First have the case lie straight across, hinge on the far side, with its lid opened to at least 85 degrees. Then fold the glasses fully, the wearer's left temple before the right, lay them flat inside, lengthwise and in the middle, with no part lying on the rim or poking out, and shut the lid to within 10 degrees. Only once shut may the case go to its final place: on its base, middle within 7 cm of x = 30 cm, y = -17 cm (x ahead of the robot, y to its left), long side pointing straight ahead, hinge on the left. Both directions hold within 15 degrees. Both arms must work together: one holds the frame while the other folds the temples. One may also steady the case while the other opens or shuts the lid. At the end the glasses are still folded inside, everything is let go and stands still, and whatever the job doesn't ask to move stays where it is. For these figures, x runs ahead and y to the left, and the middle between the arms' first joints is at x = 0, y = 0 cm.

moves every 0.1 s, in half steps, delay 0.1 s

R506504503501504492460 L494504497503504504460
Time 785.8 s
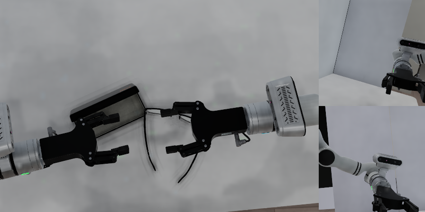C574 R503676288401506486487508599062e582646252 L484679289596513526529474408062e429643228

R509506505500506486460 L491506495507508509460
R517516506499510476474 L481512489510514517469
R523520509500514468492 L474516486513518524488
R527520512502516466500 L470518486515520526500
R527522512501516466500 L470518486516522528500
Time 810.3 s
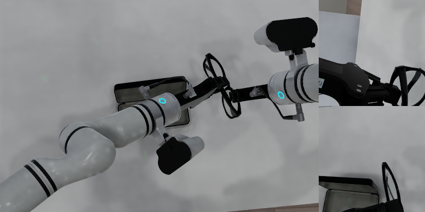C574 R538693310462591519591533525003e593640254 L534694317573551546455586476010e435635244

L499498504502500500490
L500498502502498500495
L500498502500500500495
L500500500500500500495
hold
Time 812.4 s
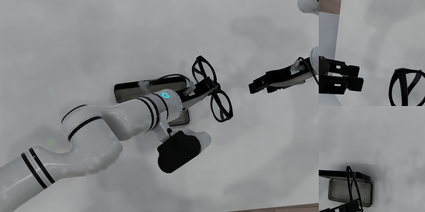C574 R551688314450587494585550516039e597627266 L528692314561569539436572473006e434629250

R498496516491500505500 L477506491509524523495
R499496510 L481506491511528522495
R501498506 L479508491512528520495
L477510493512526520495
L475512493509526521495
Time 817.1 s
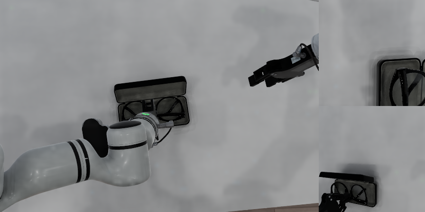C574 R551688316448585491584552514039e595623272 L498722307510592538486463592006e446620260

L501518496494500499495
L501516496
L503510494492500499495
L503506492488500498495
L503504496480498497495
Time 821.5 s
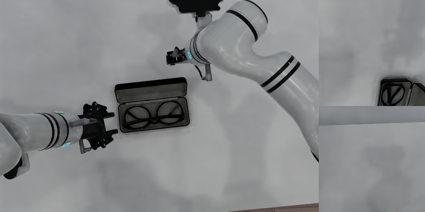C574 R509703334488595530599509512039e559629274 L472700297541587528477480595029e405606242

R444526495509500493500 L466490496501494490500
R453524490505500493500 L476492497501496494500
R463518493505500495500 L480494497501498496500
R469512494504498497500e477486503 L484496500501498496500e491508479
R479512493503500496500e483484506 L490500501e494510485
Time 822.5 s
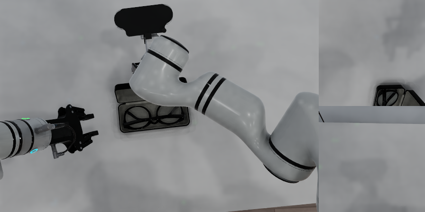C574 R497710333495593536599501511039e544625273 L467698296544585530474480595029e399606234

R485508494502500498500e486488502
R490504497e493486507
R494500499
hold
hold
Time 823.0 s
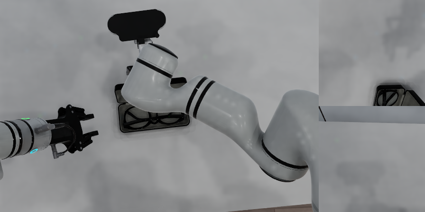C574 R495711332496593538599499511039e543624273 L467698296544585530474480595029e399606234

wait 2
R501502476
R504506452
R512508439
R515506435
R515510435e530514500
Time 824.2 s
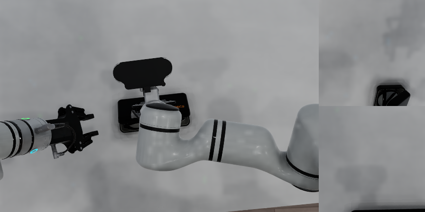C574 R498715310496593537599499511039e552631271 L467698296544585530474480595029e399606234

R496514512498500500517e494480515
R492502541496498499517e484462528
R491494565496500499510
R491500555494502501500
R489500539
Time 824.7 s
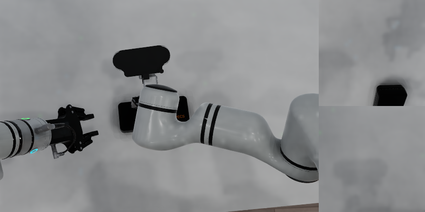C574 R498718320498594534599499511055e548627273 L467698296544585530474480595029e399606234

R489512521496500501500
R492522511
R491522505
R490514499
R492512497
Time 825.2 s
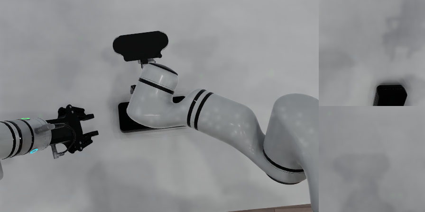C574 R497722324497595532599499511055e542625273 L467698296544585530474480595029e399606234

R496514497e488490500
R496516497498498502500e486490500
R497512504
R500514502
R495512495498500500500
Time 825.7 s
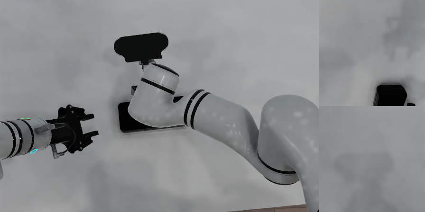C574 R497725324497595532599500511055e540624272 L467698296544585530474480595029e399606234

R493506495e485496494
R493500495
R497500496
hold
hold
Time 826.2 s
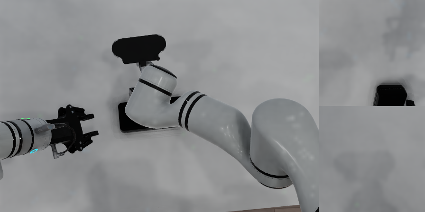C574 R496726324497595531599500511055e539624271 L467698296544585530474480595029e399606234

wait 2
R501500492
R502500482500498500500
R501502478496486499500
R501502480494476497500
R498502471494470497500
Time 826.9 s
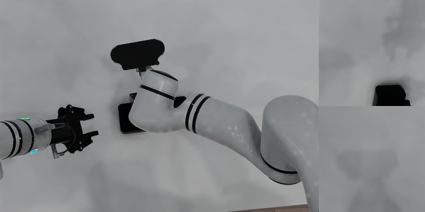C574 R496726320494595529598499521055e543625273 L467698296544585530474480595029e399606234

R495502461492464497500
R499504460490464497500
R502502466492466497500
R505502464492464497500e520490515
R505502462492464497500e518488515
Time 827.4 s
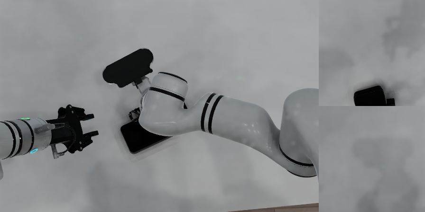C574 R494726310488597520584499554055e549625275 L467698296544585530474480595029e399606234

R509500465493464495500
R509500465493464495500
R515502466493464493500
R517502466495464493500
R519502466495464493500
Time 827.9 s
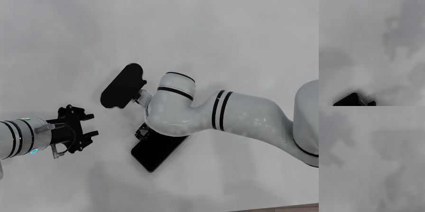C574 R496726302487599510560499580055e553623278 L467698296544585530474480595029e399606234

R521502466495464493500
R524502469495464493500
R526502471495464491500
R528502473497464492500
R530502474497462492500
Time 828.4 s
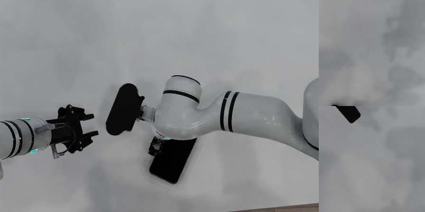C574 R501726294491600503528499596055e556622279 L467698296544585530474480595029e399606234

R533502476497464492500
R535500478499464492500
R535500482499464492500
R536502487499464490500
R546502490499470492500
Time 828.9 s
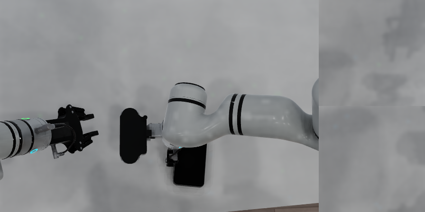C574 R509726289498600500494500600055e559621280 L467698296544585530474480595029e399606234

R549500494501476494500
R556500503501490496500
R555502509
R549502513
R539502509
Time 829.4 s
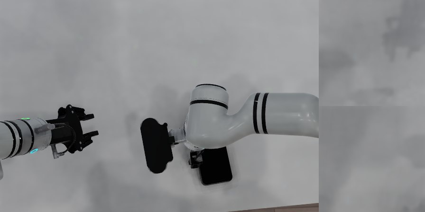C574 R521726289499600500484500599055e567619282 L467698296544585530474480595029e399606234

R526500505
R522500503
R520502503
R522502503
R522500503
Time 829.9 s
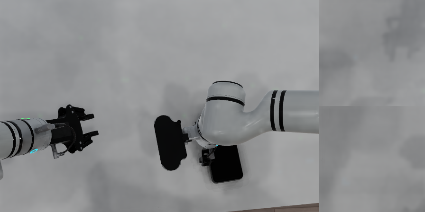C574 R526726290499600500484500599055e572619282 L467698296544585530474481595029e399606234

R520500505
R520502505e515508494
R518502502e515508494
R514502500
R506500501
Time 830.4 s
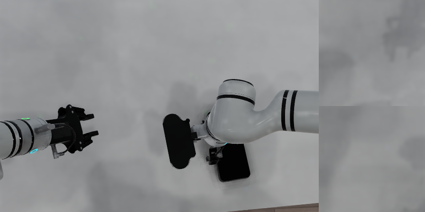C574 R529726291500600500484500599055e575618281 L467698296544585530474481595029e399606234

hold
hold
R486476496
R471450494
R464416497
R476396499
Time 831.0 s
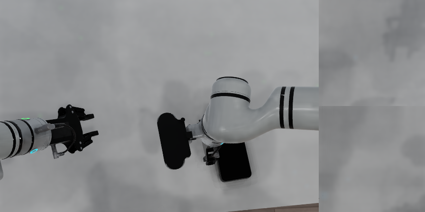C574 R525716289500600499484501599055e574614283 L467698296544585530474481595029e399606234

R484396502
R486404502
R492446503
R497484504e500502500
Re500510498
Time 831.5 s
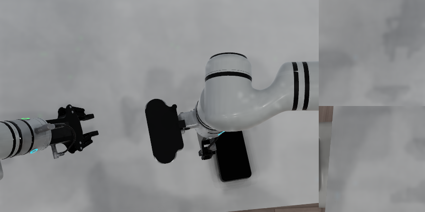C574 R522698290500600500484500599055e573604287 L467698296544585530474481595029e399606234

R499502496
R497502496
R497502496
hold
hold
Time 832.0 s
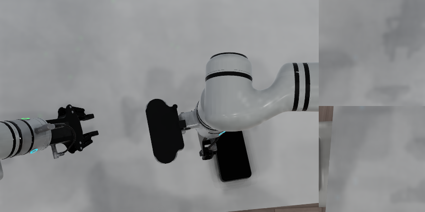C574 R522699290500600500484500599055e573605286 L467698296544585530474481595029e399606234

hold
hold
hold
hold
hold
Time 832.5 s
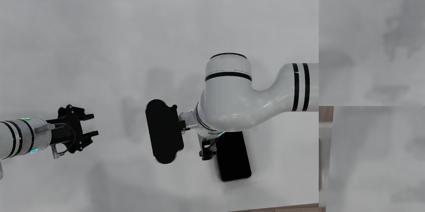C574 R522699289500600500484500599055e573605286 L467698296544585530474481595029e399606234

hold
hold
hold
hold
hold
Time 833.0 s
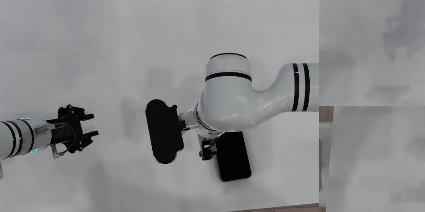C574 R522699289500600500484500599055e573605286 L467698296544585530474481595029e399606234

done
